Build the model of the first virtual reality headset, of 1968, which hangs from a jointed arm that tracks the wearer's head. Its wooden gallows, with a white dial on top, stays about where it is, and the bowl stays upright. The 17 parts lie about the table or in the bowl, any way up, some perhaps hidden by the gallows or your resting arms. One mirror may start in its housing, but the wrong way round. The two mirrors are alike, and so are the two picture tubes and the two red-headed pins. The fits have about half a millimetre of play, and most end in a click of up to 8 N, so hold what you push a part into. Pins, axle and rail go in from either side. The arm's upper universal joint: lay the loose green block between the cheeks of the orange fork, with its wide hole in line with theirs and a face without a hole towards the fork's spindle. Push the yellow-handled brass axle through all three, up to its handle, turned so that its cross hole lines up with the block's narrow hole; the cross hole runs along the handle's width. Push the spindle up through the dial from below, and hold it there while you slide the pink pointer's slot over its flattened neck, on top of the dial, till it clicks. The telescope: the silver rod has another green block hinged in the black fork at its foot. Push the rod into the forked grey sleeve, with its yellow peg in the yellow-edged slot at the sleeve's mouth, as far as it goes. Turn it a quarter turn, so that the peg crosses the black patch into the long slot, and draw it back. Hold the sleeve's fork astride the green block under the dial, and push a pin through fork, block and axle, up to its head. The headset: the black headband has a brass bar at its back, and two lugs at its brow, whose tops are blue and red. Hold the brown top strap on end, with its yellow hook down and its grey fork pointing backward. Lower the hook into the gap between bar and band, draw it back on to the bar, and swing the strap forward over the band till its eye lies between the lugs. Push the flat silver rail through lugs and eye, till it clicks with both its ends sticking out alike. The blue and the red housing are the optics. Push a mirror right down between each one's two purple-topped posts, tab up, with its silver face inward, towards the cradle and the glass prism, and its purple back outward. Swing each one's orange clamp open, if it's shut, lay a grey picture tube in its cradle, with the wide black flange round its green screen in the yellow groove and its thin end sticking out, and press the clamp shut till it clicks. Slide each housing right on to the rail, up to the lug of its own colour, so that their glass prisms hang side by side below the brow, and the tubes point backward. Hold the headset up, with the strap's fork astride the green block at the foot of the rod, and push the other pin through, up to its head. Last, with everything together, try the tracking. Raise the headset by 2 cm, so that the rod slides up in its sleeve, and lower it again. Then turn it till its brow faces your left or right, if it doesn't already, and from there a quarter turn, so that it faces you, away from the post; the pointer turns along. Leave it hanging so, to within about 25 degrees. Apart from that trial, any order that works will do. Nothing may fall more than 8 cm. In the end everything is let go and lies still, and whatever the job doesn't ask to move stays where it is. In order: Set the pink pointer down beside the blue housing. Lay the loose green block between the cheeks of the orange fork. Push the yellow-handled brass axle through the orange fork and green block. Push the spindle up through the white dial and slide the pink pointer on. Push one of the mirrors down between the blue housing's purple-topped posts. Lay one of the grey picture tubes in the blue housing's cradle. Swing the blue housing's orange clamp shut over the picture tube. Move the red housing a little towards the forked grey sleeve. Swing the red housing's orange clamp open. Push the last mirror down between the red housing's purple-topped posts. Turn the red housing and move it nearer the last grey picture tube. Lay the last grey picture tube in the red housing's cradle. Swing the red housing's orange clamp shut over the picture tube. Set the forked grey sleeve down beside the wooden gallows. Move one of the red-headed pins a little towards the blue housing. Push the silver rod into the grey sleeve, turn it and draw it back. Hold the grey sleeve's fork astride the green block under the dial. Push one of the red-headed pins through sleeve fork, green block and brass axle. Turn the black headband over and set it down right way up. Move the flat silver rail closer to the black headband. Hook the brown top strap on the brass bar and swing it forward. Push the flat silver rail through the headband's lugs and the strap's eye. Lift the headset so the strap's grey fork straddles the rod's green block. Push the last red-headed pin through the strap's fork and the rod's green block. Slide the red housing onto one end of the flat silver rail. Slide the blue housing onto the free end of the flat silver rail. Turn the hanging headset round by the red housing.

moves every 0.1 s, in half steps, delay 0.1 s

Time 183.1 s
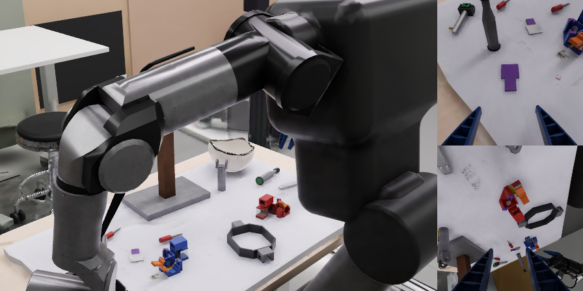C523 R542657605459576449544468416038e620588601 L443685488494557582600501507060e463580431

L498500500
hold
hold
L498498502
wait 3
L499506510500500500476
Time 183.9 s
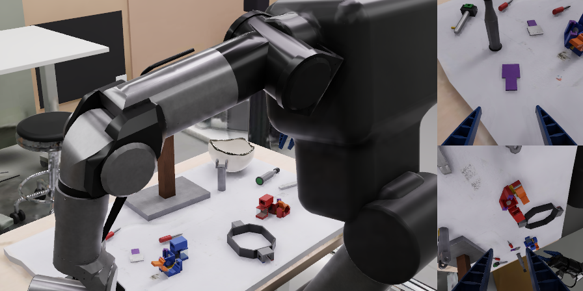C523 R542657605459576449544468416038e620588601 L443685488494556583600500508060e464581431

L500512518498500500476
L501514524498500500486
L501510524
L501508520
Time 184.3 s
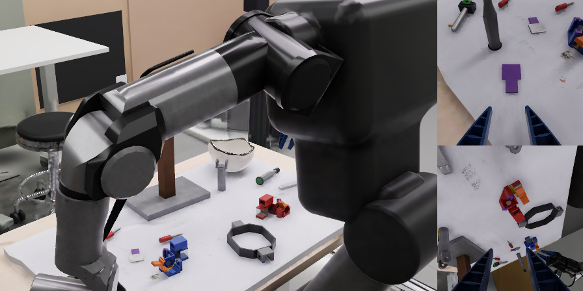C523 R542657605459576449544468416038e620588601 L443688490493557582600500508036e463583432

L500508518
L498508516
L498506516
L498506514
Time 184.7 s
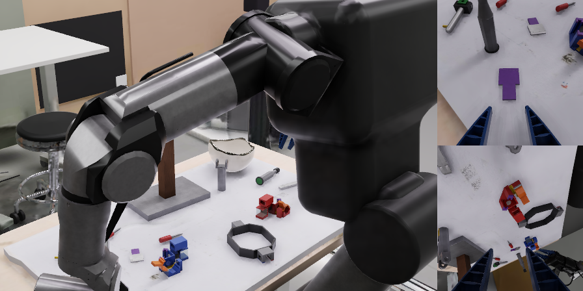C523 R542657605459576449544468416038e620588601 L443690493494557582600500508036e463585434

L498506514
L498506512
L499504510500498502500
L499504510
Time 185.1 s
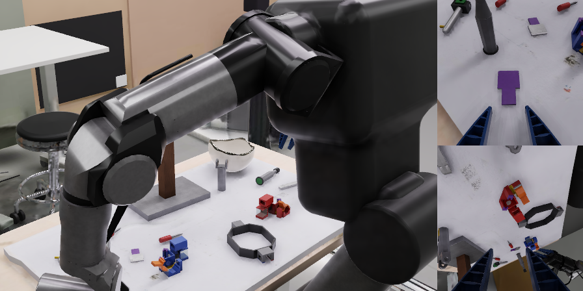C523 R542657605459576449544468416038e620588601 L442691496493557582600501508036e464586435

L503504510
L501506508
L499504508
L497504510
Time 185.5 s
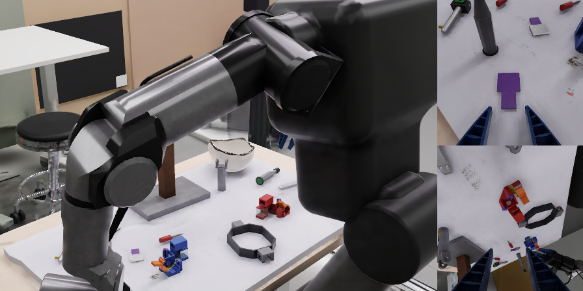C523 R542657605459576449544468416038e620588601 L443692497493557582600501509036e464587435

L496504512
L499504510
L499502508
L499504510
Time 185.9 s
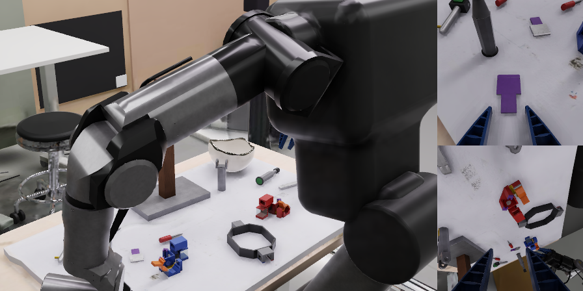C523 R542657605459576449544468416038e620588601 L443693498493557582600500509036e464588436

L497504510
L497500508500500500464
L498498504500500500464
L500498502500500500478
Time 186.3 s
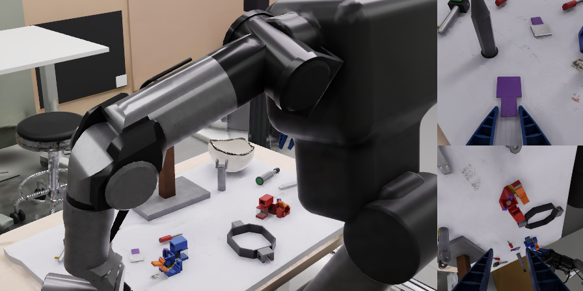C523 R542657605459576449544468416038e620588601 L443694499492557582600501509020e464589437

L500498502500500500484
L500500502500502500484
L500500502500502500484
hold
